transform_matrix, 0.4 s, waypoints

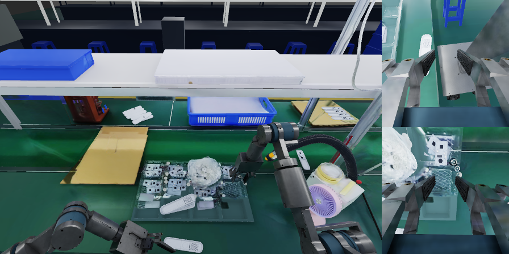R 539 -219 89, 22 0 -98, -1 -100 -1, 46. L 242 71 59, -9 -64 -76, -99 14 1, 52. Base. Camera 49 2 797, 78 0 -63, 0 -100 0
right matrix: 0.976 -0.012 0.217 0.539 -0.014 -1.000 0.004 -0.219 0.217 -0.007 -0.976 0.089; gripper: 0.046
left matrix: -0.097 -0.991 -0.094 0.242 -0.754 0.135 -0.643 0.071 0.649 0.008 -0.760 0.059; gripper: 0.052
base: 0.000 0.000 0.000

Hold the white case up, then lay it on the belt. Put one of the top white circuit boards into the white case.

right matrix: 0.976 -0.012 0.217 0.539 -0.014 -1.000 0.005 -0.219 0.217 -0.007 -0.976 0.089; gripper: 0.047
left matrix: -0.097 -0.991 -0.094 0.242 -0.753 0.135 -0.643 0.071 0.650 0.008 -0.760 0.059; gripper: 0.053
base: 0.018 0.004 0.000
